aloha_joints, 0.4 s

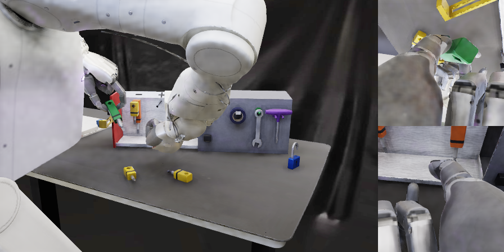R joints 67 -69 -12 104 75 -15 -15, 412 -160 84, 79 62 1, 42 -55 72, 28, tips -44 -81 196, -41 -116 195, -23 -77 97, -3 -80 91, 15 -86 82. L joints 92 -43 -22 117 -110 8 -12, 343 -21 148, 8 -16 -98, 63 -76 17, 23, tips -41 83 196, -41 114 196, -20 77 100, 0 78 93, 19 82 85. Camera -416 -695 397, 84 46 -29, 48 -87 0
[1.601, -0.749, -0.390, 2.049, -1.924, 0.146, -0.201, 0.24, -0.041, 0.083, 0.196, -0.041, 0.114, 0.196, -0.020, 0.077, 0.100, 0.000, 0.078, 0.093, 0.019, 0.082, 0.085, 1.170, -1.201, -0.211, 1.811, 1.315, -0.256, -0.259, 0.30, -0.044, -0.081, 0.196, -0.041, -0.116, 0.195, -0.023, -0.077, 0.097, -0.003, -0.080, 0.091, 0.015, -0.086, 0.082]

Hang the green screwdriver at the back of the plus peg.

[1.890, -0.419, -0.460, 1.993, -1.873, 0.481, -0.387, 0.00, -0.041, 0.083, 0.196, -0.041, 0.114, 0.196, -0.020, 0.077, 0.100, 0.000, 0.078, 0.093, 0.019, 0.082, 0.085, 1.170, -1.201, -0.211, 1.811, 1.315, -0.256, -0.259, 0.28, -0.044, -0.081, 0.196, -0.041, -0.116, 0.195, -0.023, -0.077, 0.098, -0.003, -0.080, 0.091, 0.015, -0.087, 0.082]
